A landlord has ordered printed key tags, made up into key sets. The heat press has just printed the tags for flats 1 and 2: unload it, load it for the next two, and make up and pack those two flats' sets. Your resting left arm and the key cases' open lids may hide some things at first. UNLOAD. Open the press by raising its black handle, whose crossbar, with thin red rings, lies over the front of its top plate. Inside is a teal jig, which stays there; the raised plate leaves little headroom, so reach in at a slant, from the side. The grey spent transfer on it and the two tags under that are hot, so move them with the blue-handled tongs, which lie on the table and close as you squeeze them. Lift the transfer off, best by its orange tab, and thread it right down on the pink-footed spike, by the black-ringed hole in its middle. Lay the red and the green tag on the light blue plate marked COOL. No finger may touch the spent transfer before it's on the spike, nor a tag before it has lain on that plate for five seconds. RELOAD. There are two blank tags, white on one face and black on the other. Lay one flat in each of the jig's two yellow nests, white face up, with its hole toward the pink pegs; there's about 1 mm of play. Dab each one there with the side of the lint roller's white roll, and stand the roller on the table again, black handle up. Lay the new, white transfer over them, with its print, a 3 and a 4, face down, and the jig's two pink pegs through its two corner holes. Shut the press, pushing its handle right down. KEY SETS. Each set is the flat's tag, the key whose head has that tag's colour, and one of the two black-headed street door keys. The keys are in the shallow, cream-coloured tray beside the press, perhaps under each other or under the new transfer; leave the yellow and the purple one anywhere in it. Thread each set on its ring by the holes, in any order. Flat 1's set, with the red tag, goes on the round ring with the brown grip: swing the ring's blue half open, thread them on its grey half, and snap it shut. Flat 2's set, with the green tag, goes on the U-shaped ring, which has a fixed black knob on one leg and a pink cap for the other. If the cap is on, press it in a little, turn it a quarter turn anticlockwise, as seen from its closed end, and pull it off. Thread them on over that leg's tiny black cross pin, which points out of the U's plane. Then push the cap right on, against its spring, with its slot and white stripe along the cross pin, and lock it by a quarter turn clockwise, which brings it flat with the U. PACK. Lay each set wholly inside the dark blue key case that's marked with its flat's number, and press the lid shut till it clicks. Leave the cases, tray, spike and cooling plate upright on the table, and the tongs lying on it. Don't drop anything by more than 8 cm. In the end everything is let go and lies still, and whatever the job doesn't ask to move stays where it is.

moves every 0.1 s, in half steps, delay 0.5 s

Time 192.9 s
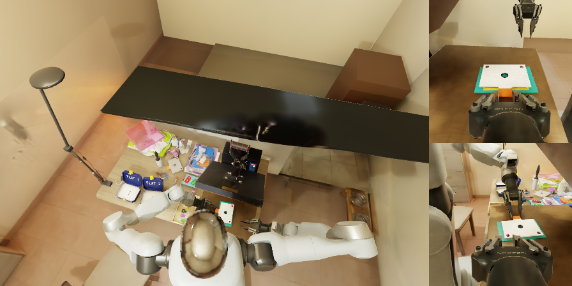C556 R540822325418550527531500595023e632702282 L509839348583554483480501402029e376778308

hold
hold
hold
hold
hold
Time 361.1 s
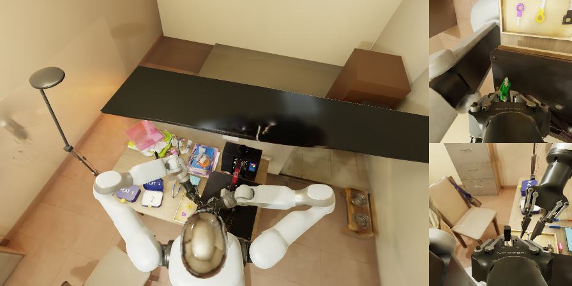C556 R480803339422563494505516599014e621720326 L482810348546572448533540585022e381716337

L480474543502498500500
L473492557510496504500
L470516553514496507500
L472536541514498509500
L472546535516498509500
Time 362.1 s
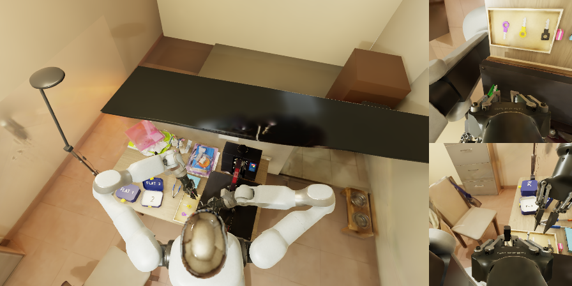C556 R480803339422563494505516599014e621720326 L476811359543578455530534589023e381714337

L471550529514496509500
L473550527515498511500
L473550527517498511500
L487528513508500506500
L486526509506500504500
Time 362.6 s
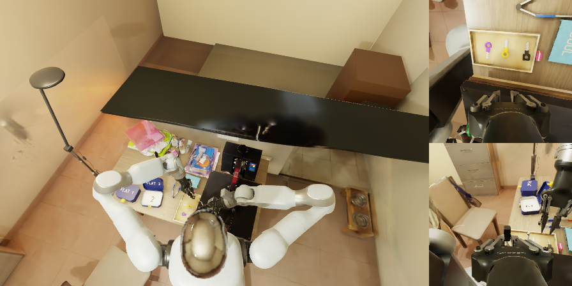C556 R480803339422563494505516599014e621720326 L468826368536588470526521594023e381715337

L483530519510498506500
L483532517510498506500
L490518508506500504500
L492514504504500504500
L492516508
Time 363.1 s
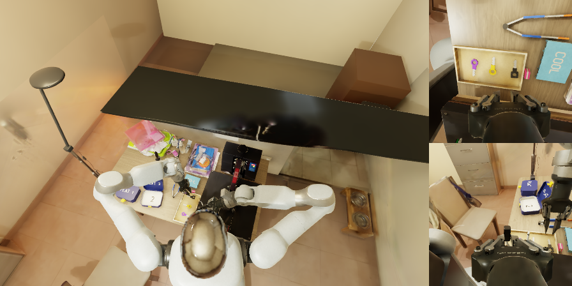C556 R480803339422563494505516599014e621720326 L463837375529594482523512597023e381717338

L492516506504500504500
L492514510
L494510506504500502500
L494512506
L494510504504500502500
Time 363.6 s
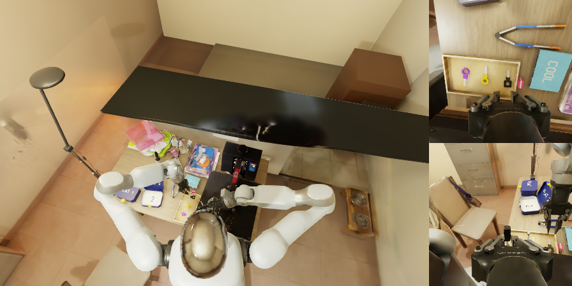C556 R480803339422563494505516599014e621720326 L460842378526596488521506598023e381719338

L492512506
L496506502
L496502502
L498500504
hold
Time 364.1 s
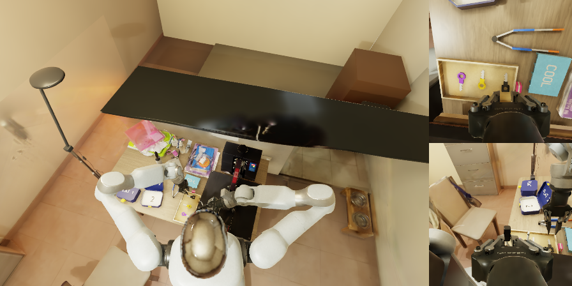C556 R480803339422563494505516599014e621720326 L458846380524597492521503598023e382720338

hold
hold
hold
hold
hold
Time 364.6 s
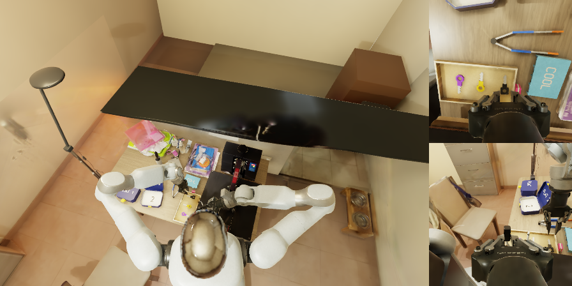C556 R480803339422563494505516599014e621720326 L458847381524597493521502598023e382721339

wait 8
L504522498
L510544498
L512550495
L510542498
L508532500
L508526500
L506522502
L504518500
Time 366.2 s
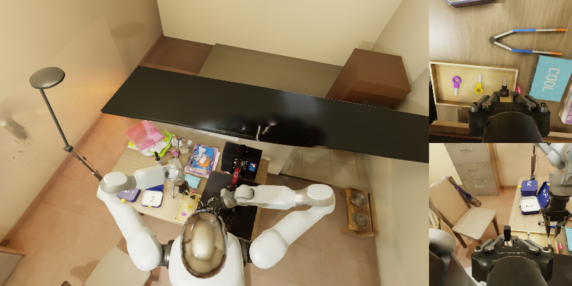C556 R480803339422563494505516599014e621720326 L458851381524597493521502598023e383723340

L504514500
L504510500
L504510502
L504510502
L504512500
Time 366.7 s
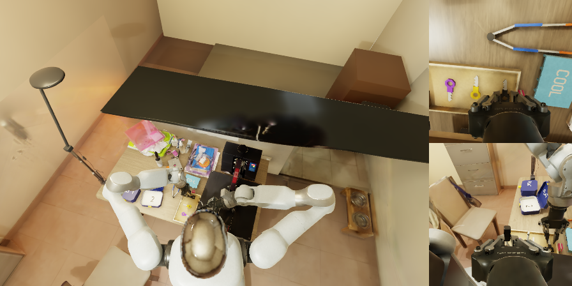C556 R480803339422563494505516599014e621720326 L460860380523597493521502598023e386728343

L502512498
L498512494
L496510492
L496510492498500502476
L496510492498500502476
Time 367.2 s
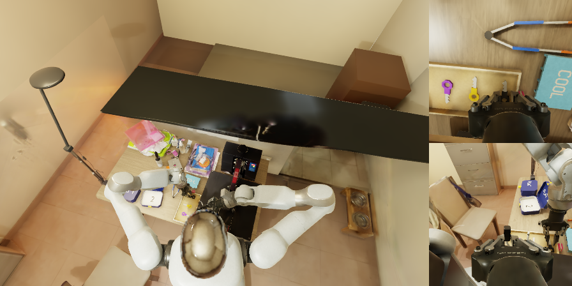C556 R480803339422563494505516599014e621720326 L461862381524597493521502598023e387730343

L496510494498500502486
L496510494500500502488
L496510494500500502488
L494510494500500502488
L494510492
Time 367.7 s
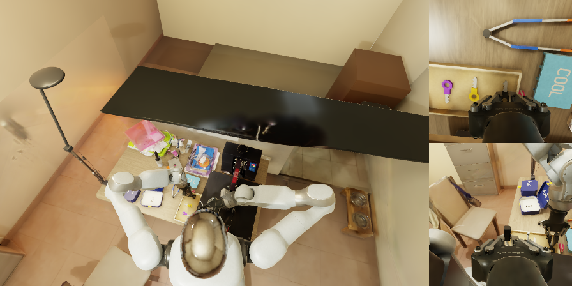C556 R480803339422563494505516599014e621720326 L462862381524597493521502598013e388730344

L494510492
L494510492
L494510492
L492510492
L492510492
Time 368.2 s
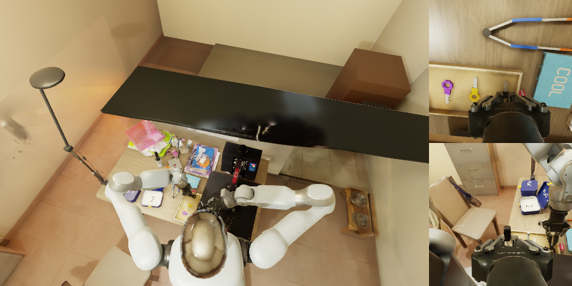C556 R480803339422563494505516599014e621720326 L462862381524597493521501598012e388730344

L494510492
L494510492
L494510492
L492510492
L492510492
L494510492
L494510492
L494478492
L494448492
L505414486496500494490
L519398475493500488490
L521392469493500486490
L522392465493502484490
L522392463493500484490
L524392463493500484490
L524392461493502484490e462486452
L524394461493500484490e464492452
